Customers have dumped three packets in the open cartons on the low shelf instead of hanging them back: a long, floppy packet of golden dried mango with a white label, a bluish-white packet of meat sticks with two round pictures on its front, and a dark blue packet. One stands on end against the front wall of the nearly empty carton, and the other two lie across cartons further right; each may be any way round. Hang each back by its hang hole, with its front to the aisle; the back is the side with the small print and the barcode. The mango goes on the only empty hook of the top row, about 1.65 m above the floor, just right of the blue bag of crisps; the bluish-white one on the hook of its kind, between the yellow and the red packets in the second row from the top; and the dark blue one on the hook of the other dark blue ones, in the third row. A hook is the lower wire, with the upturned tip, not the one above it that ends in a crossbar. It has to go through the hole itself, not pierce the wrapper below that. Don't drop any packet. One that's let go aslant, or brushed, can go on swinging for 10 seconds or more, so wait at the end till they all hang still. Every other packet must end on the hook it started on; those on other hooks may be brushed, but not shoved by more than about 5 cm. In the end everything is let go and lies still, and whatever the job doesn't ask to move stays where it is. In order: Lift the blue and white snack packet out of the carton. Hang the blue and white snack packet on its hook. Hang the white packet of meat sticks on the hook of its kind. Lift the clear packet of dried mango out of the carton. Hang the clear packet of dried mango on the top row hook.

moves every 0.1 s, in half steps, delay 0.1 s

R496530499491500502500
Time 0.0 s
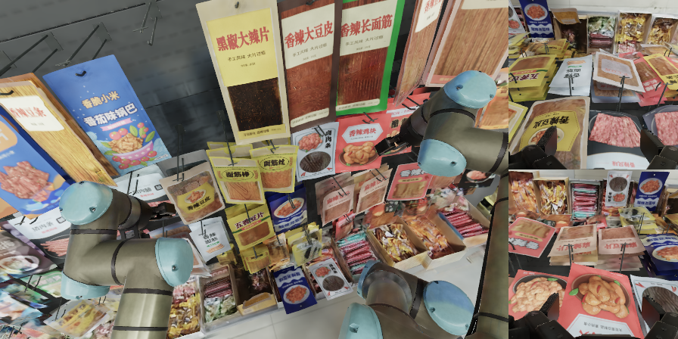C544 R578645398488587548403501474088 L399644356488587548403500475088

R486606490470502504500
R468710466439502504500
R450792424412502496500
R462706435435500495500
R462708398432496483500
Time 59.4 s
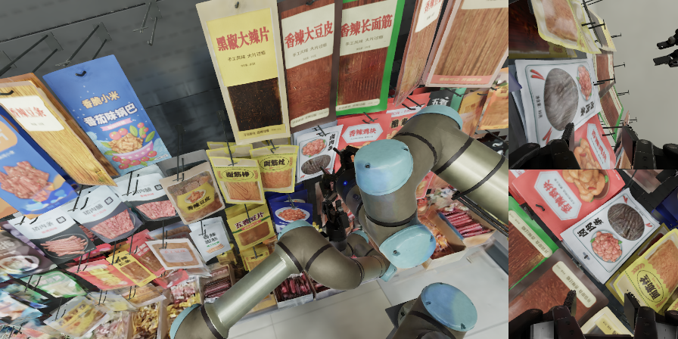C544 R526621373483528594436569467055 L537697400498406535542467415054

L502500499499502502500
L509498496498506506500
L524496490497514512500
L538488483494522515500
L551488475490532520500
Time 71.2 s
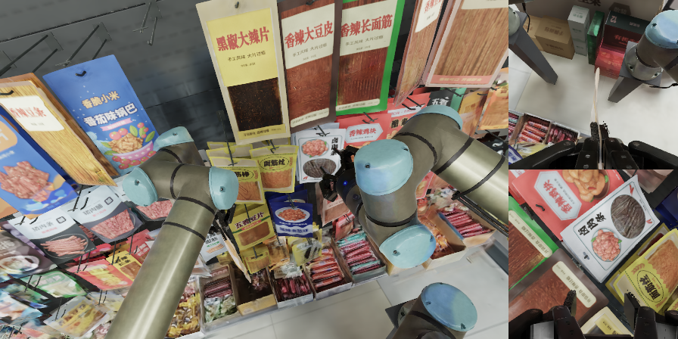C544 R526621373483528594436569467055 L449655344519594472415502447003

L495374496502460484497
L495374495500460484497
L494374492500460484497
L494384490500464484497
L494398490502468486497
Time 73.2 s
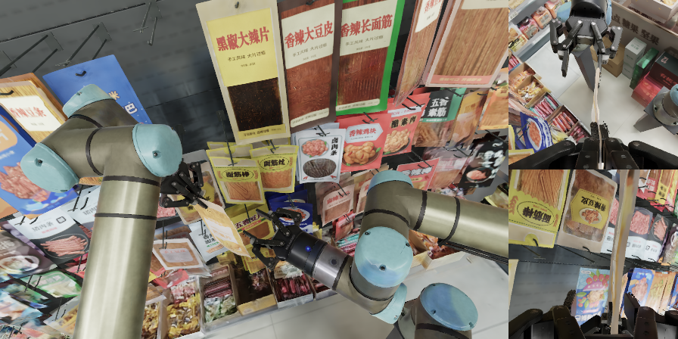C544 R470628334418497558443518420055 L447617342544589488446515417003

R495502488
hold
hold
hold
R470496519
R412494555
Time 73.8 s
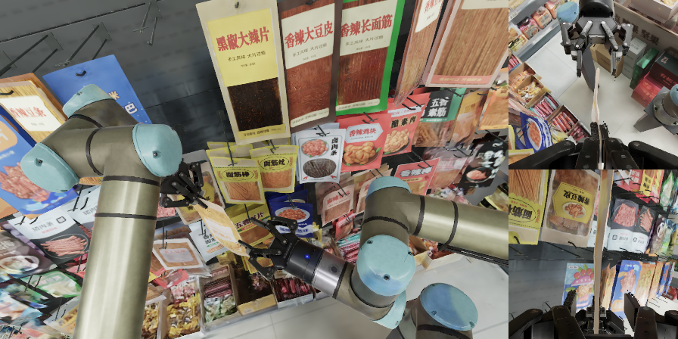C544 R468629330416495554446516417055 L447617342544589488446515417003

R387494572
R424498550
R477498516
hold
hold
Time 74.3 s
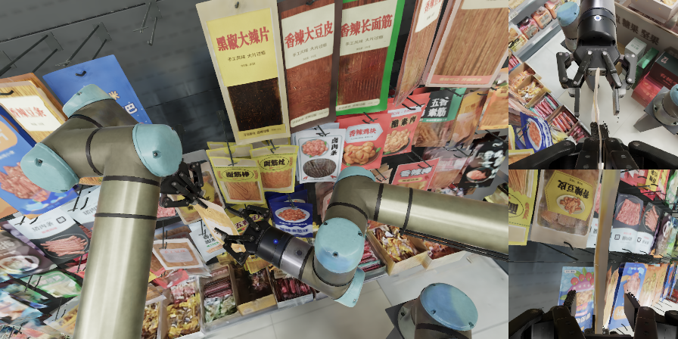C544 R454628340416495554446516417055 L447617342544589488446515417003

hold
R500498500498500499460
R500498500500500500460
R500498500500500500460
R500500500500500500463
R500502500498500499479
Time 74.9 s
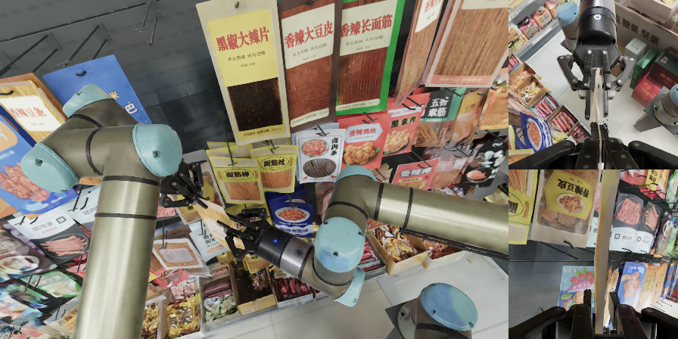C544 R454628340416495554446516417018 L447617342544589488446515417003

R500500500500500500486
R499498498500500500495
hold
hold
hold
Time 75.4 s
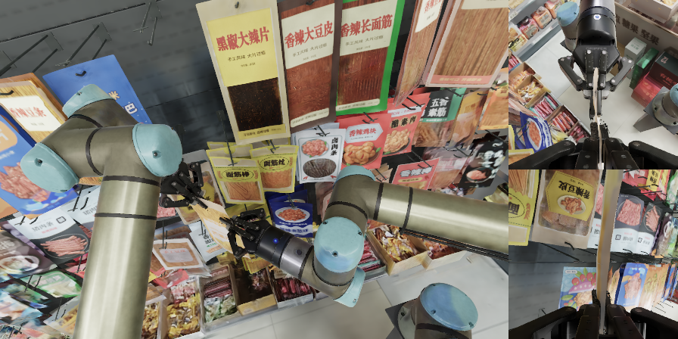C544 R454628340416495555445516418005 L447617342544589488446515417004

L500500500501500498540
L500500500501500498540
L500500500501500498540
L501500498500500500537
L486472505500500500525
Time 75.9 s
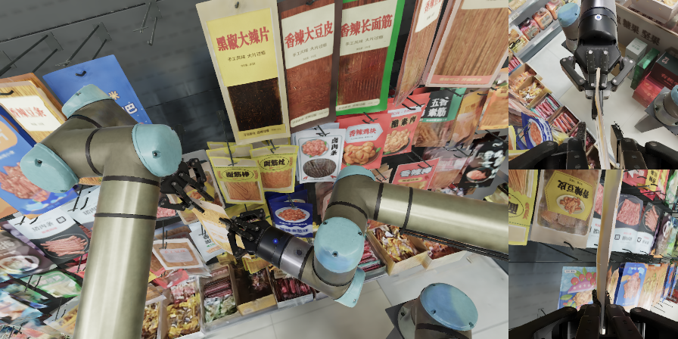C544 R454628339416495554446516417004 L447617342545589488446516417035

L471444508500502500513
L456412515
L452406516504500501500
L462416518517494505500
L471432521531492509500
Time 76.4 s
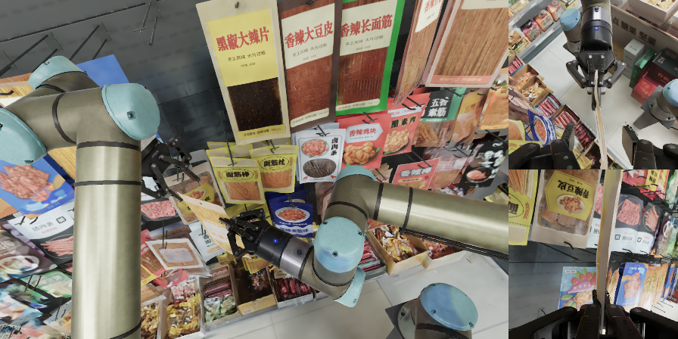C544 R454628339416495554446516418004 L440602344544589489446517418054

L484442519539490511500
L485436517539490509500
L487434515539490509500
L485432517540490507500
L485426517540490507500
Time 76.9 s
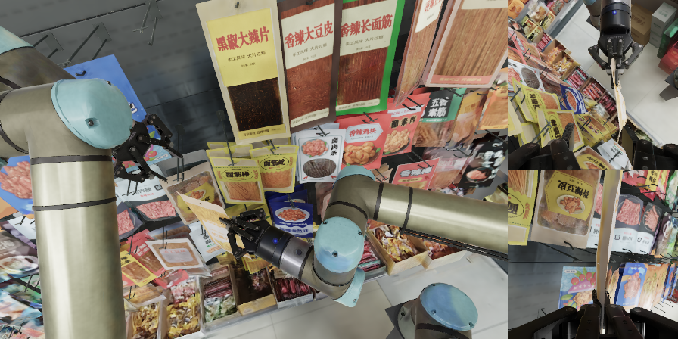C544 R454628340416495554446516418003 L436588349537591518450537421054

L483424518540490507500
L482420522539490509500
L482416522539490509500
L479410525539488509500
L479408525539490509500
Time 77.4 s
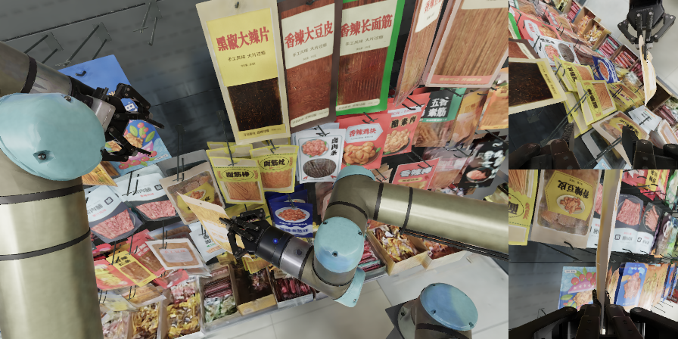C544 R454628340416495554446516418003 L432570353529583548453556432054

L479404525539490509500
L479402525539490509500
L479400523539488509500
L479402523539488511500
L482400522539490511500
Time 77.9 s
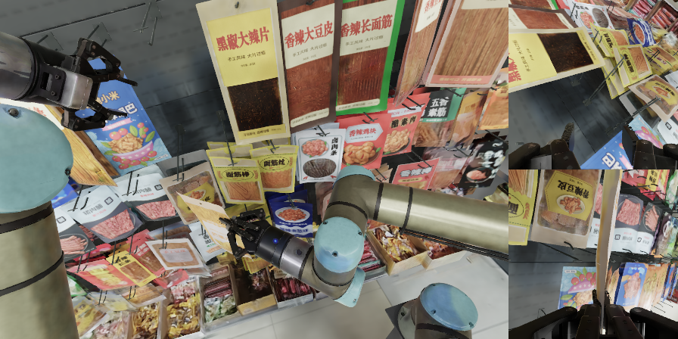C544 R454628340416495554446516418003 L427549359518566573454571447054

L482400522539490509500
L484410520537490508500
L487420517533490507500
L493454510519494505500
L497480503508498502500
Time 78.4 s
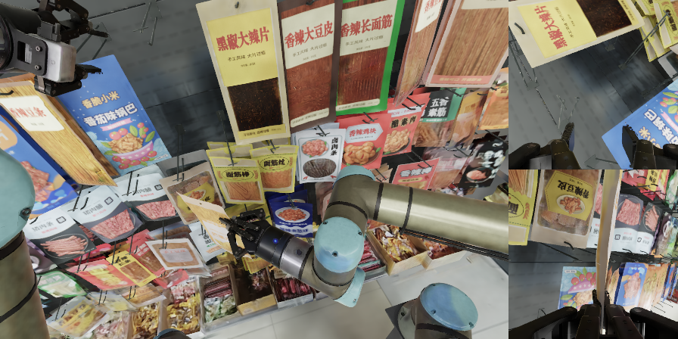C544 R454628340416495554446516418003 L423529364508544590452580465054

hold
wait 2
R495472517491494502497
R490444535481488501497
R487410555470482502497
R485404556467478499497
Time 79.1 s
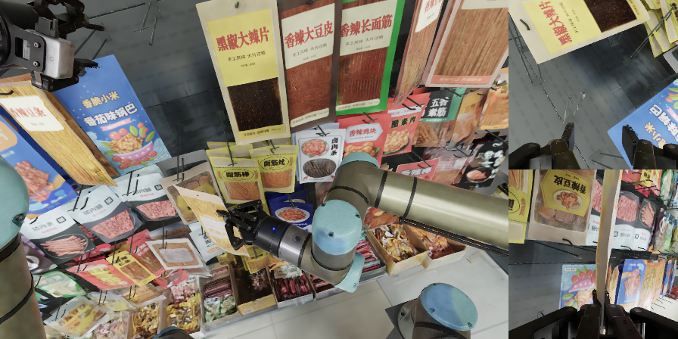C544 R453621343414499551450509414003 L423528364507542590452581466054

R485394560466478501497
R485396560468476502497
R488396559474480503497
R487394561480482505497
R488392559490486508497
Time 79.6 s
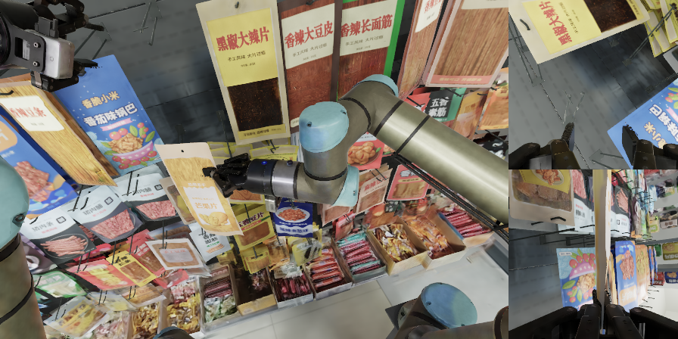C544 R449598356406508534465488407003 L423528364507542590452581466054

R487392561497488510497
R487394561506490510497
R487394563508492508497
R490406559510494509497
R491414554512494510497
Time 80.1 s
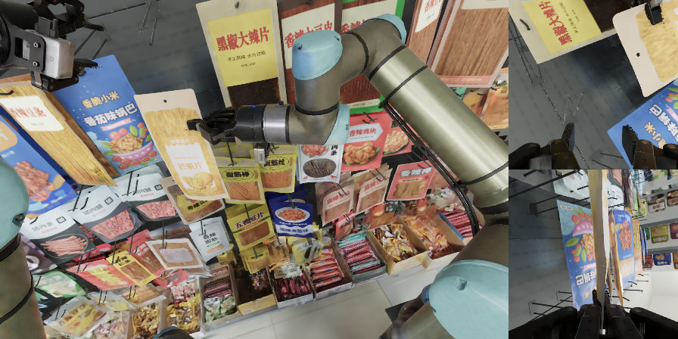C544 R447573370403501526474486404003 L423528364507542590452581466054

R495452532509496507497
R498478514
hold
hold
hold
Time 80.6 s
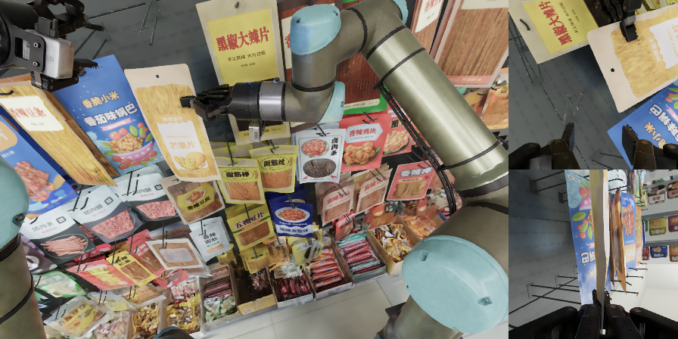C544 R446565375403496524477489403003 L423528364507542590452581466054

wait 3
R496482513
R493464527
R489450539
R489452540
R489452540499500502497
R489454540
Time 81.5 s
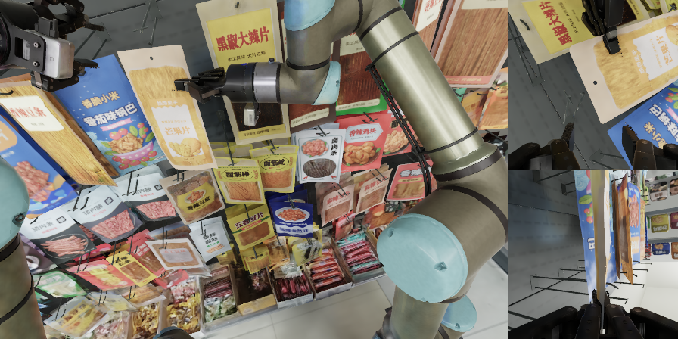C544 R444556381403496524477490403003 L423528364507542590452581466054

R493472525
R497488512
R499504502
hold
hold
